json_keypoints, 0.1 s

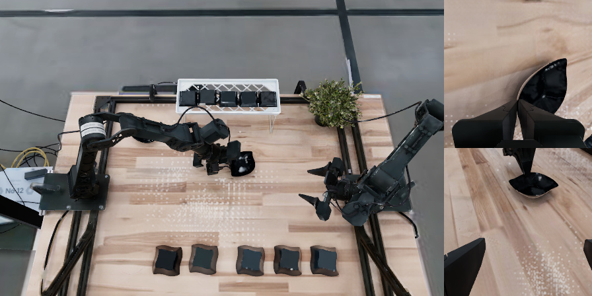R -2 -251 115, 35 79 -51, 91 -41 0, 79. L 106 -14 27, -5 -60 -79, -5 -79 61, 2. Camera -303 10 1049, 41 0 -91, 0 -100 0
{"right": {"points": [-44.7, -345.8, 175.6, -47.6, -231.0, 114.9, 43.1, -271.9, 114.8]}, "left": {"points": [112.7, 58.8, 122.8, 105.8, -22.5, 34.1, 107.0, -5.1, 20.7]}}

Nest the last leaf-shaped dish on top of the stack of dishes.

{"right": {"points": [-44.9, -345.7, 175.8, -47.9, -230.8, 115.1, 43.0, -271.9, 114.8]}, "left": {"points": [111.2, 59.9, 147.1, 105.4, -19.4, 56.6, 105.8, -3.3, 44.7]}}
